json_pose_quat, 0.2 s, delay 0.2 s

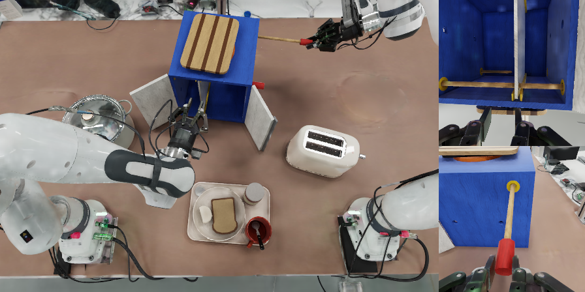R 609 -318 256, 9 79 -60, 99 -11 0, 22. L 346 102 276, 96 -29 0, 29 96 0, 30. Camera -89 23 1036, 35 0 -94, -1 -100 0
{"right": {"position": [0.609, -0.318, 0.256], "rotation": [0.297, -0.668, -0.596, -0.332], "gripper": 0.022}, "left": {"position": [0.346, 0.102, 0.276], "rotation": [0.701, 0.103, 0.698, -0.103], "gripper": 0.030}}

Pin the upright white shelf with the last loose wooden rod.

{"right": {"position": [0.614, -0.301, 0.256], "rotation": [0.300, -0.664, -0.599, -0.333], "gripper": 0.000}}
